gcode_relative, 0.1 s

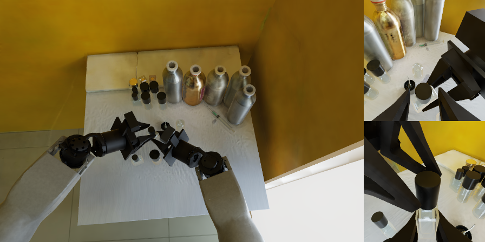R 567 23 119, 45 83 -31, 88 -48 0, 20. L 565 34 172, 45 -74 -50, -85 -52 1, 35. Base. Camera 338 -74 889, 35 2 -94, 7 -100 0

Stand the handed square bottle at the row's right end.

T1 G91 G1 X0.0 Y0.0 Z0.0 A0.1 B-0.1 C0.0 S12.2
T2 G91 G1 X-0.5 Y0.3 Z4.8 A-0.1 B-0.3 C0.0 S36.2
